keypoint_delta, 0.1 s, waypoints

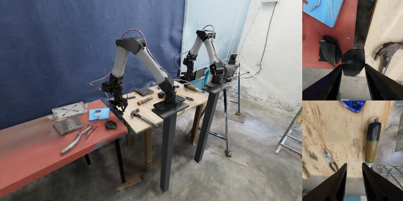R 377 526 1310, 0 100 -1, 76 0 64, 33. L -219 551 797, -2 100 0, 71 2 70, 50. Camera 646, 0 50 87, 100 0 0

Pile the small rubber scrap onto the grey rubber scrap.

R500500501498499496504499503 L459512463480498470536500531
